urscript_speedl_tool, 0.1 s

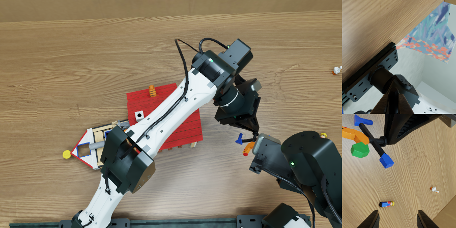R 252 591 135, 6 80 59, 27 -59 76, 31. L 210 687 213, 66 61 -44, 65 -76 -8, 8. Camera 906, 0 94 34, 100 0 0

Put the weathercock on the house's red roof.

speedl(in_tool([0.037, -0.022, -0.016, -0.20, 0.20, -1.10]), a=5) # right
rq_move(176) # right
speedl(in_tool([0.000, 0.000, 0.000, 0.00, 0.00, 0.00]), a=5) # left
rq_move(255) # left
